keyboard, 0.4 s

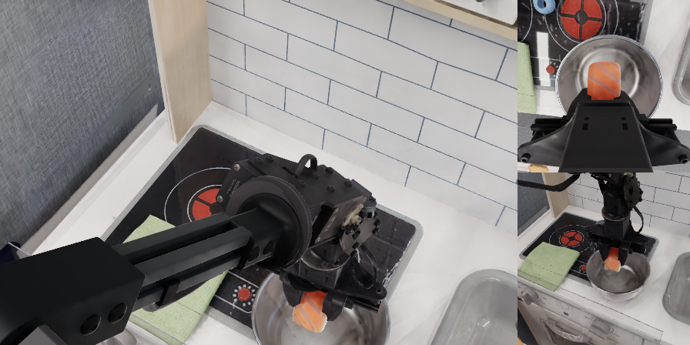R 48 532 272, 2 100 6, 92 1 -40, 22. Camera 616, 0 80 60, 100 0 0

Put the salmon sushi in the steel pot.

> x10
